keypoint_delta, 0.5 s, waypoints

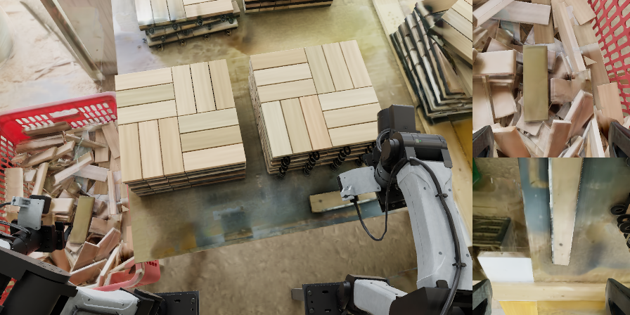R 330 751 213, 27 96 4, -20 1 98, 79. L -468 906 151, 8 87 49, 100 -6 -6, 78. Camera 1294, 0 94 35, 100 0 0

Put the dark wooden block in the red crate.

R500500500501500494501500504 L495485501495502504485493504
